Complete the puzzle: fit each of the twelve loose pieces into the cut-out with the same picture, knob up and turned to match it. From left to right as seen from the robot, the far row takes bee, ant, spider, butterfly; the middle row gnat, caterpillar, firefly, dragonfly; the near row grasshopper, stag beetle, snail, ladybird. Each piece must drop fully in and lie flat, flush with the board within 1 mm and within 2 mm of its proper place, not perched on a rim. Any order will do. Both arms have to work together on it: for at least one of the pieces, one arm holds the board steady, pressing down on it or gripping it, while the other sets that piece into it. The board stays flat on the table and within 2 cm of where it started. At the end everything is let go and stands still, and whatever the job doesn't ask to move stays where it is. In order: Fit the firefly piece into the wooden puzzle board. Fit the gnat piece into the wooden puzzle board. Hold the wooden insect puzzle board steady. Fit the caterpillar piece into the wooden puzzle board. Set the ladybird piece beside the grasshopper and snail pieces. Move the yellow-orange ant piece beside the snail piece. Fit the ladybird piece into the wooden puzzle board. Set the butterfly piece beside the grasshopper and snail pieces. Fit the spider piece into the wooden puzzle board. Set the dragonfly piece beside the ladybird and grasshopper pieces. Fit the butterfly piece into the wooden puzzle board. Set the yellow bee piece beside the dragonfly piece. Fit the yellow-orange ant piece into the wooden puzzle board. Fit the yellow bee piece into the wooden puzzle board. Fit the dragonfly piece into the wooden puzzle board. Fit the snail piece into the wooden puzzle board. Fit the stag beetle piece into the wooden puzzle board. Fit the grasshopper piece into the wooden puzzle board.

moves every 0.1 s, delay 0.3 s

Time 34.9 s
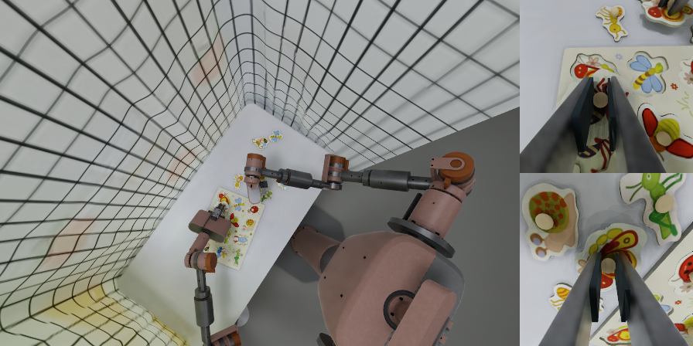C582 R494798275501600499516499401011e570753278 L460792253524576560592501462011e461750131

R500502500 L499508499
L500505500
L500502500
hold
hold
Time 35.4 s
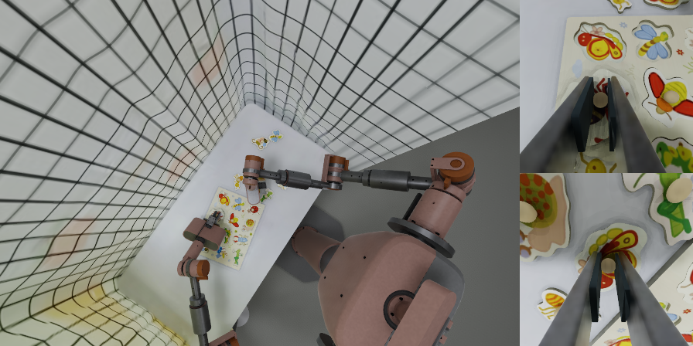C582 R493801275501600499517499401011e570753278 L456795248525577559592500461011e460751126

hold
L501503500500502500490
L502506501
L502507501
L501507500
L500505500
hold
